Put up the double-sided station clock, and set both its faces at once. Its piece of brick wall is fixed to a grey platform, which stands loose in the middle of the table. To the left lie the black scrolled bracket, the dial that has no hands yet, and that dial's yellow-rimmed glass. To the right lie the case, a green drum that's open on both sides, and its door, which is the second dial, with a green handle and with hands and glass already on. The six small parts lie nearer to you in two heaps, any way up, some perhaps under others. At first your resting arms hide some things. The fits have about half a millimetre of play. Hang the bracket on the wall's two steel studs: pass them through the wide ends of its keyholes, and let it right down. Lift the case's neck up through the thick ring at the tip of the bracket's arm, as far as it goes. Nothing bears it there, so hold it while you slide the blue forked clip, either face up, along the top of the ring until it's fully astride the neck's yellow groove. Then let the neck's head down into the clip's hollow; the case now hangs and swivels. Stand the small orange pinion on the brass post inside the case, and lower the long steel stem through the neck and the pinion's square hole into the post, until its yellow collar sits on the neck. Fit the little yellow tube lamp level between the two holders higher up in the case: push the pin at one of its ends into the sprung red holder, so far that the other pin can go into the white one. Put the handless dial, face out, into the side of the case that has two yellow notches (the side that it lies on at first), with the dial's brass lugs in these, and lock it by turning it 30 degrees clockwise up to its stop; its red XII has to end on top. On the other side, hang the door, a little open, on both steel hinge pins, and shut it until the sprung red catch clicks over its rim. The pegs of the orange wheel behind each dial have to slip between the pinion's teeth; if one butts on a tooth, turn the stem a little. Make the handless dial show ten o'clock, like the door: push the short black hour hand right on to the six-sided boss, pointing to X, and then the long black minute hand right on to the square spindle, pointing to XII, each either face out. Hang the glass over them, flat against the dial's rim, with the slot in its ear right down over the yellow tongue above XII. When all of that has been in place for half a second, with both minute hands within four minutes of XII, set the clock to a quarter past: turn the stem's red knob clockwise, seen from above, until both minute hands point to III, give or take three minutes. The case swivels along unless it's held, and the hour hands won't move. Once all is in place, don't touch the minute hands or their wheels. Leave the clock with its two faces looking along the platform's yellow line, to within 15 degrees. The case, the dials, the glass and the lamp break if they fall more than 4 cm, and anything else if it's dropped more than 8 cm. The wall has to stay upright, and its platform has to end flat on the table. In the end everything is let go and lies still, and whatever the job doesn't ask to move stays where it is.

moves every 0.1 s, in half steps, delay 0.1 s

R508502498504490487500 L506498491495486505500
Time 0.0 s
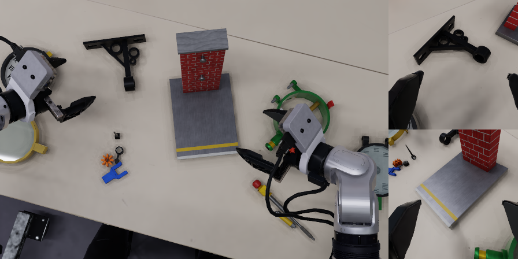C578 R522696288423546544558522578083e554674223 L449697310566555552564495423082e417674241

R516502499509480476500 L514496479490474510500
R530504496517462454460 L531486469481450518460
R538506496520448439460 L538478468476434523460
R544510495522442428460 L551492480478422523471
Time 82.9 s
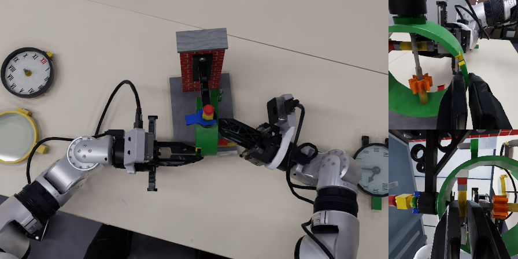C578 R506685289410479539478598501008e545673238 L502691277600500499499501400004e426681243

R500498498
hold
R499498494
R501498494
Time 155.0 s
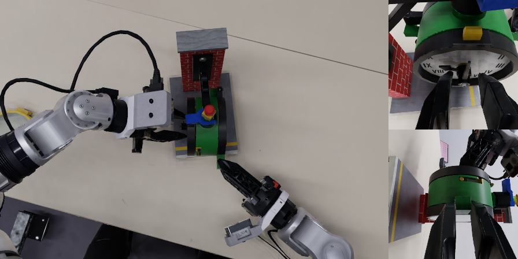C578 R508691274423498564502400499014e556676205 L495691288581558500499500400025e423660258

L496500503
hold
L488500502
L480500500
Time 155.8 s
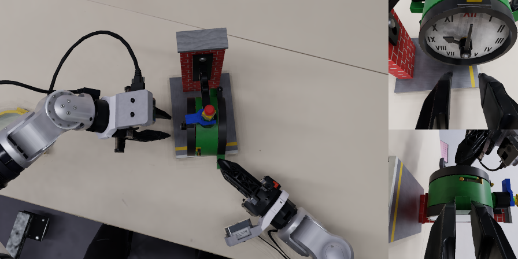C578 R508691274423498564502400499014e556676205 L486692288579561501500501400026e418657255

L366534482521520573500
L361540477520520578500
L357542478520518580500
L353542481522518581500
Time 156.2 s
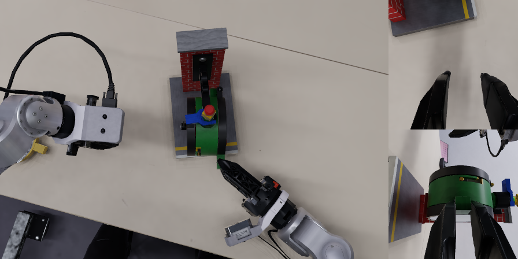C578 R508691274423498564502400499014e556676205 L460697285544590503485511402029e412647249

L354540483522520581500
L352538483523520583500
L377532486518516568500
L400526488515512554500
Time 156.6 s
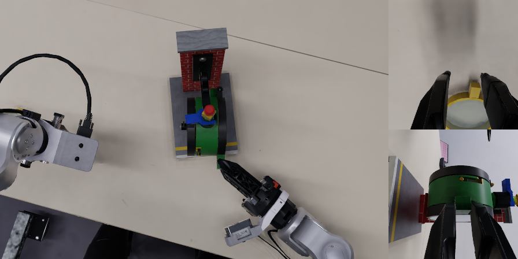C578 R508691274423498564502400499014e556676205 L439702282506599512470513406029e409641244

L440516494508506531500
L469508498506502517500
L488504500501500506500
L489504498
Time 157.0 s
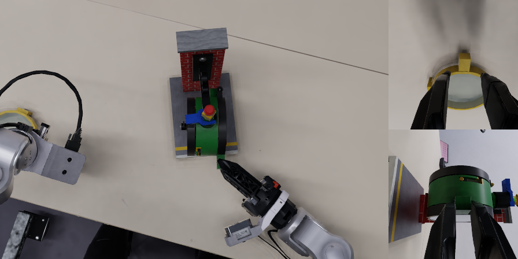C578 R508691274423498564502400499014e556676205 L431704281490598518463513408029e408640242

L491504498
L491504498
L491504498
L494502499
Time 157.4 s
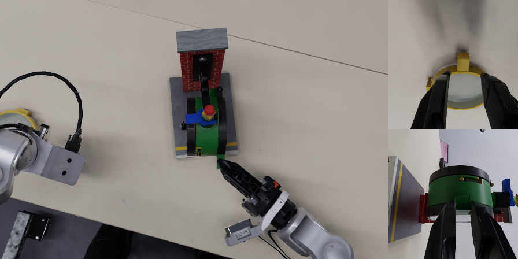C578 R508691274423498564502400499014e556676205 L430704281489598517462512408029e408640242

L496502501
hold
hold
hold
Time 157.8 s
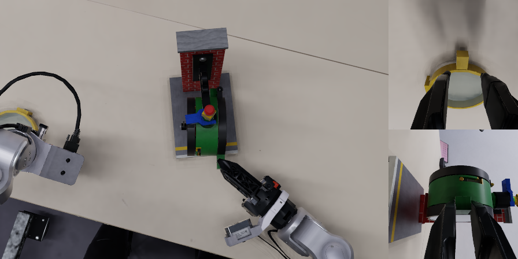C578 R508691274423498564502400499014e556676205 L429705281489598517463512408029e408641242

hold
L500514502
L499524504
L497528505
L497518505
L499516504
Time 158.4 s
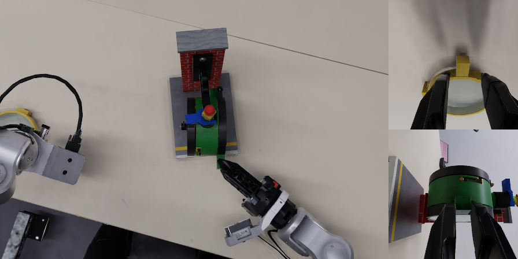C578 R508691274423498564502400499014e556676205 L429708282489598517463512408029e408642243

L499516504
L498518502
L498516502
L499516504
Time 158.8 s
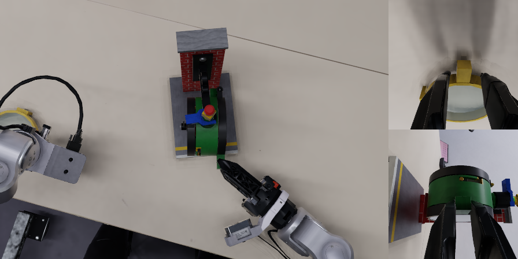C578 R508691274423498564502400499014e556676205 L428711282488598517464512408029e408644244

L499514504
L498508502
hold
hold
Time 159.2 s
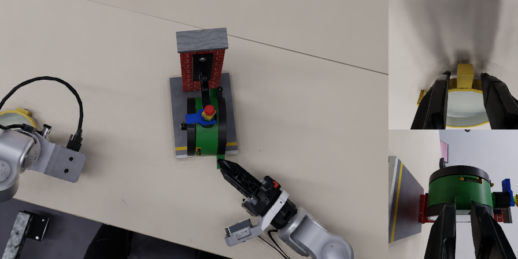C578 R508691274423498564502400499014e556676205 L428713283488598517463512408029e409645245

hold
L502500500500500500470
L502500500500500500470
L502500500500500500483
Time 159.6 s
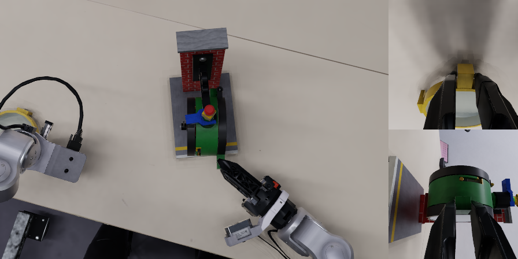C578 R508691274423498564502400499014e556676205 L428713283488598517463512408013e409645245

L502500500500500500487
L502500500500500500487
L502500500500500500487
L502490500
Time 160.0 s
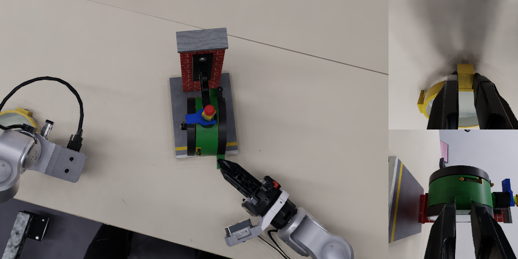C578 R508691274423498564502400499014e556676205 L428713283488598517463512408013e409645244

L500480500
L500462500
L499450504
L503464504
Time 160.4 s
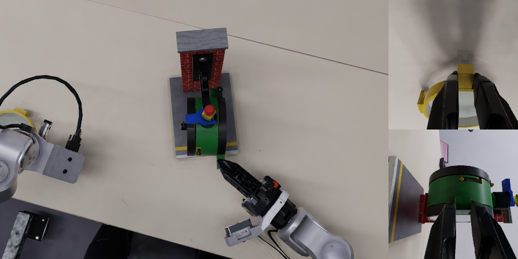C578 R508691274423498564502400499014e556676205 L428710282487598517463511408013e408644244

L503482504
L500494502
L501494504
L499494504
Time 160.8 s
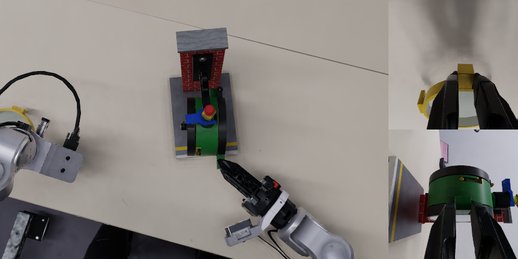C578 R508691274423498564502400499014e556676205 L428707282488598517463511408013e408642243

L499494504
L499496504
L501496504
hold
hold
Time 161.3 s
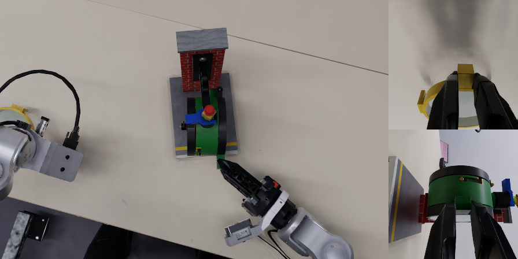C578 R508691274423498564502400499014e556676205 L429706283488598517463512408013e408641243

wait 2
L518496498508508488490
L538490494514518477490
L573482489528534458490
L601478486536546444490
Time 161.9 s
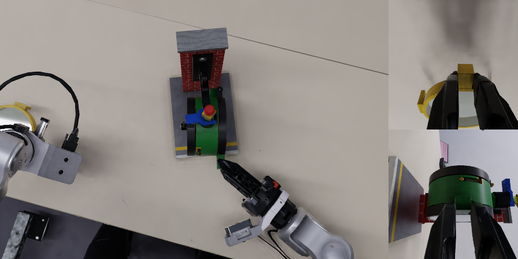C578 R508691274423498564502400499014e556676205 L433704283500596527458524413013e407638239

L616472481542552434490
L624470479541556431490
L621472474541556431490
L617470472541556432490
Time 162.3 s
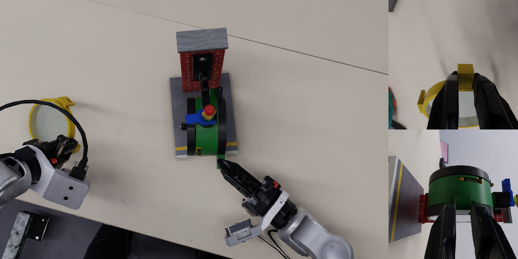C578 R508691274423498564502400499014e556676205 L453699281547577543452563440013e406635235

L609472472542552434490
L606470470540552435490
L604470471542552434490
L598470472542552436490
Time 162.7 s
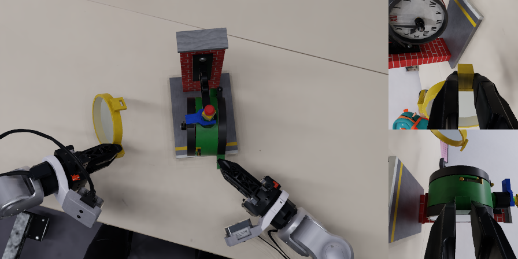C578 R508691274423498564502400499014e556676205 L470694279580544541466589470013e407642239

L593474473539548441490
L587478474536544448490
L566486483524528467490
L547494489511516485490
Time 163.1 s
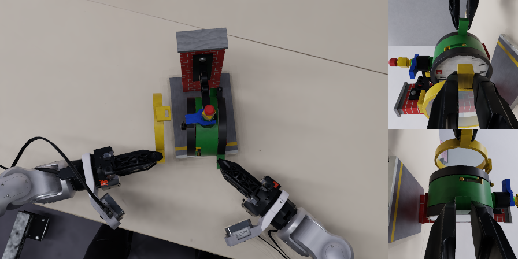C578 R508691274423498564502400499014e556676205 L487689276597505522496600498013e411657246

L527498494503504495490
L524498495e508520500
L513498495
L509496494
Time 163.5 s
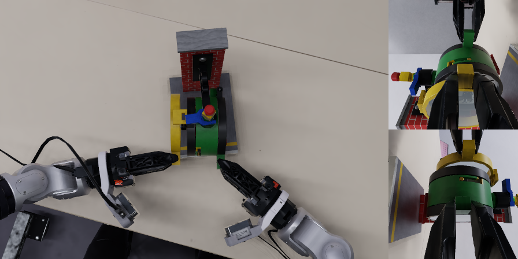C578 R508691274423498564502400499014e556676205 L492689275598501519499600502013e414661248

L505496495
L504498491
L504498491
L504498491
L505498493
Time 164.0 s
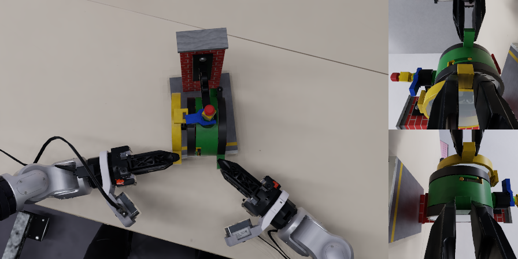C578 R508691274423498564502400499014e556676205 L492689275598500519499600502013e414662248

L503498495
hold
hold
hold
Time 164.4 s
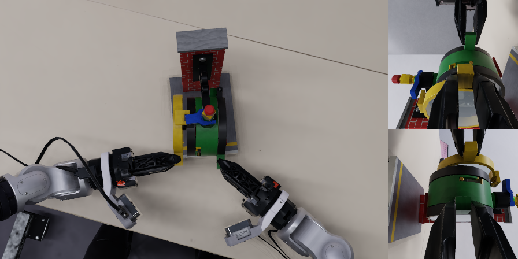C578 R508691274423498564502400499014e556676205 L493688275598500518500600502013e414662248

hold
L502502500
L505502497498500502490
L507502496
L510502498
L506502501
hold
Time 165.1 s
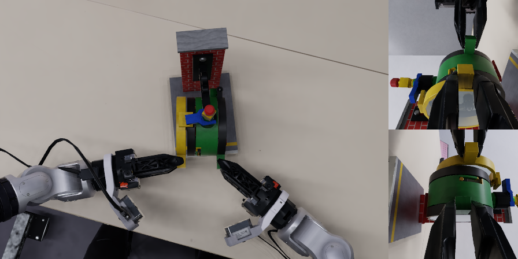C578 R508691274423498564502400499014e556676205 L494689274598500517499600501013e414663248

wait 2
L500502502
L501502504500500502490
hold
L499500504
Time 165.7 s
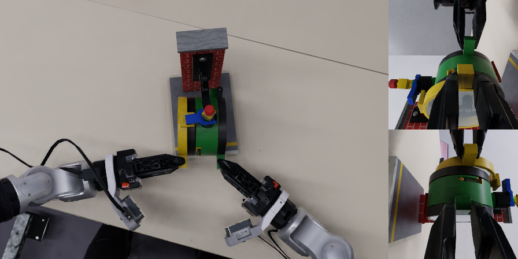C578 R508691274423498564502400499014e556676205 L494689274598501518499600501013e415663248

L498502502
L498506502
L500508502
L500508500
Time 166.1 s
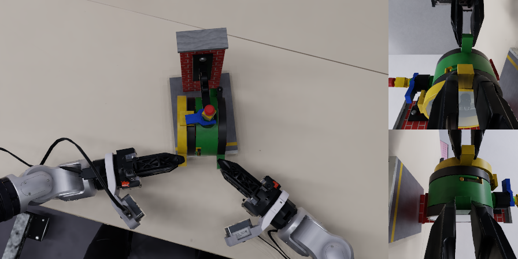C578 R508691274423498564502400499014e556676205 L494690275598502518498600500014e415663248

L500508498
L500508498
L500508498
L500510498
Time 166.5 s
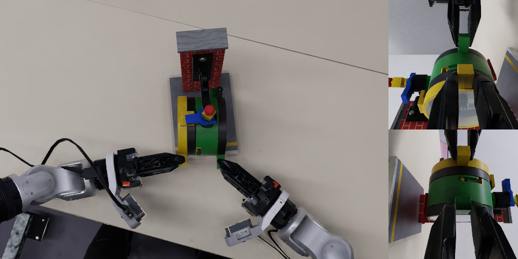C578 R508691274423498564502400499014e556676205 L494691275598502518498600501014e415664248

L500508498
L499506496
L499506496
L499504496
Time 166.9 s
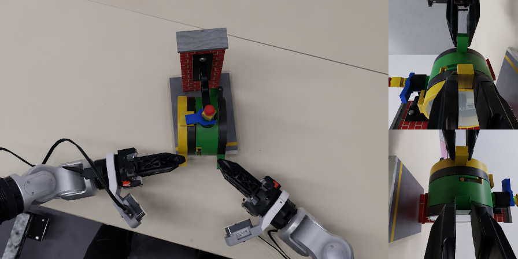C578 R508691274423498564502400498014e556676205 L494691275598501518499600501014e416664248

L499504496
L499504496
L499504496
L500504498
L500504498
L500504498
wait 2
L500502500498500502514
L500502500498500502513
L500500500500500500510
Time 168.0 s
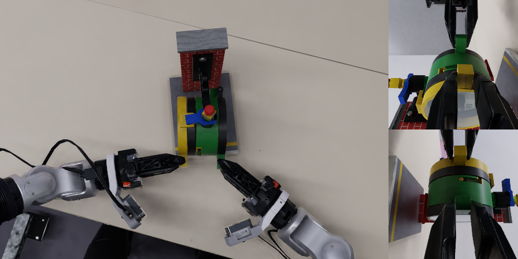C578 R508691274423498564502400498014e556676205 L494693274598503518497600500024e415664248

L499494504
L500494502
L500496502
L490496502
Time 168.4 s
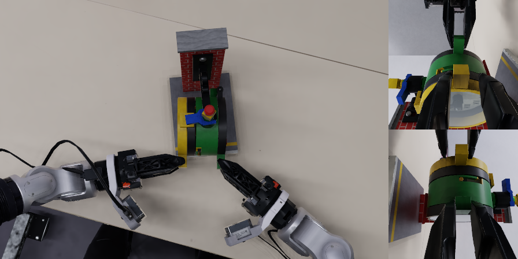C578 R508691274423498564502400498014e556676205 L494692274598502518498600501025e415664248

L480496502
L461492498493496497500
L447486492486494493500
L460460486460484475500
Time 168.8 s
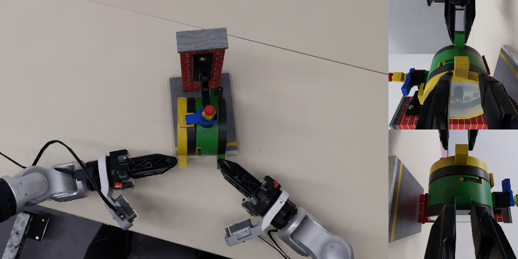C578 R508691274423498564502400498014e556676205 L488692274598502520498600498025e413661246

L482434479439476459500
L501422485424470448500
L507420494422466446500
L516426507420466449500
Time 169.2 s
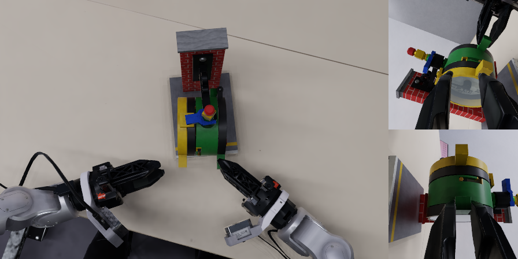C578 R508691274423498564502400498014e556676205 L487681271592488537527589462025e409659242

L519432514419466451500
L527440525419468451500
L535448530419468451500
L543454542419468451500
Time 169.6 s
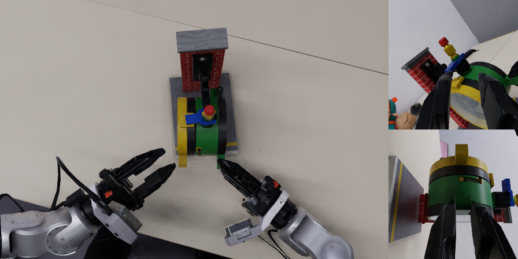C578 R508691274423498564502400498014e556676205 L490670274580485558556556439025e411662242

L549458549419468453500
L544474546432474465500
L537488540444480477500e584542542
L515500525469488490500
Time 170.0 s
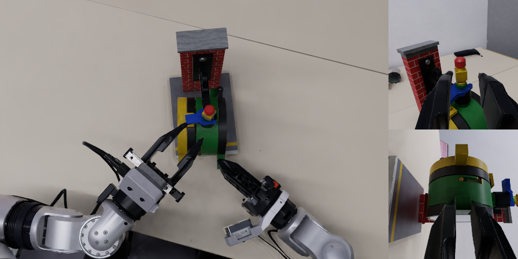C578 R508691274423498564502400498014e556676205 L499662281564494576576508436025e423673249

L505502515487494496500
L495502507
hold
hold
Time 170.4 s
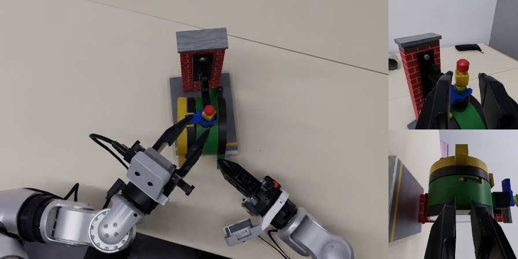C578 R508691274423498564502400498014e556676205 L500663284561500579579499439025e428675251

hold
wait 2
L508498511
L517498521
L522498528
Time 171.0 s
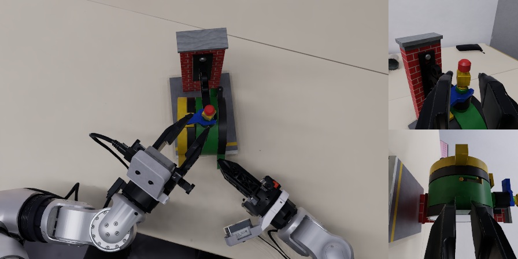C578 R508691274423498564502400498014e556676205 L501662285561499579579500439025e429675252

L522500528
L516500517
L510498508
L504496501500502500474
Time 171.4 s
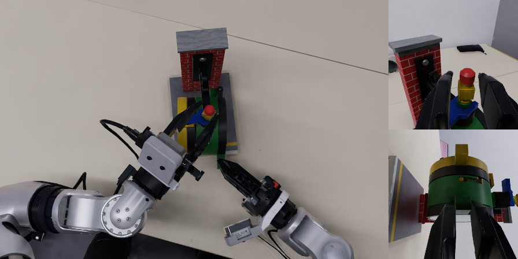C578 R508691274423498564502400498014e556676205 L504663289560500580580500440025e431675254

L504494499500502500474
L502494500500500500486
L502494500500500500487
L502494500500500498487
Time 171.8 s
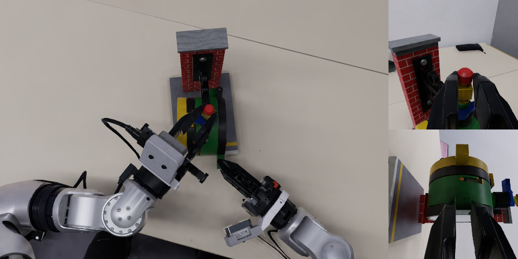C578 R508691274423498564502400499014e556676205 L504663289561501579579500439014e431675254

L502496498502510498490
L502496498502520498490
L502494498502536498490
L502498498500546500490
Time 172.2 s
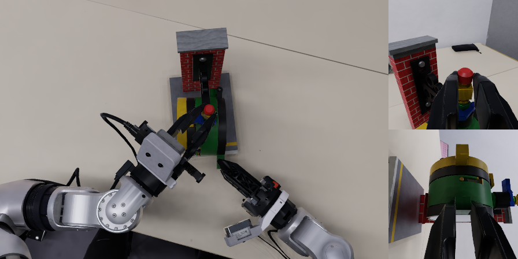C578 R508691274423498564502400499014e556676205 L504663288569500572572501431014e427672253

L502498498500552498490
L502498498500552498490
L500498500498554498490
L500498500498554498490
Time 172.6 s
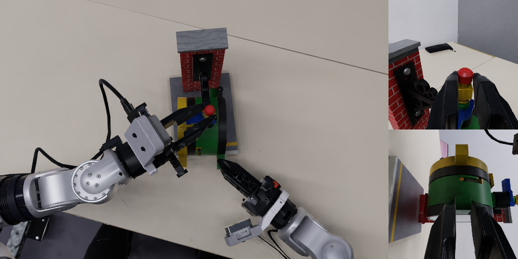C578 R508691274423498564502400498014e556676205 L505663288588500547547502412014e420667252

L500498500498554498490
L498498498498554498490
L498498498498554498490
L498498498498554498490
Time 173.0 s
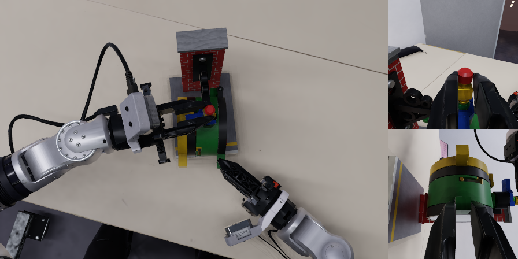C578 R508691274423498564502400498014e556676205 L505663288598501520520501402014e420664254

L498500500498554498490
L498500498498554498490
L496500499498544498490
L496500501500534500490
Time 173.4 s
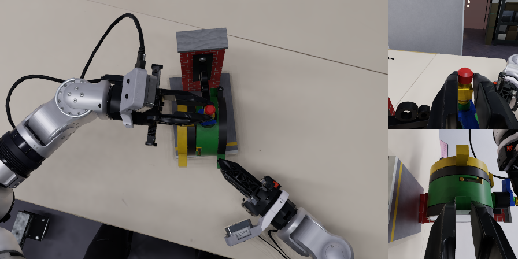C578 R508691274423498564502400498014e556676205 L505663288599500485485500401014e427663259

L498500500500520500490
L498498500498508500490
hold
hold
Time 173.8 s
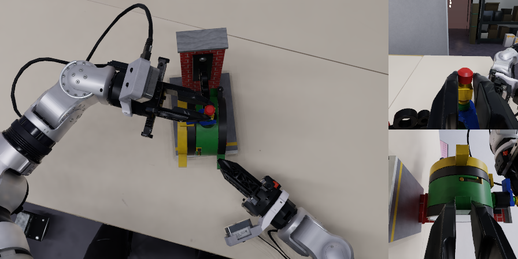C578 R508691274423498564502400498014e556676205 L505663287597500477477501403014e430662262

hold
hold
L498498500498502498517
L498498500500502498517
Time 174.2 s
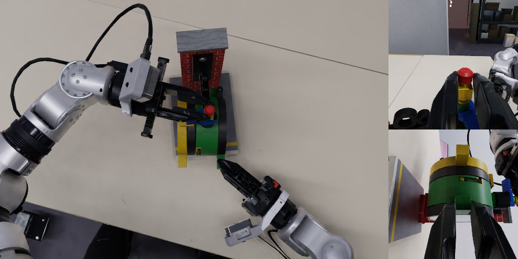C578 R508691274423498564502400498014e556676205 L504663287597500477477500403015e430662262

L498498502500500498513
hold
hold
hold
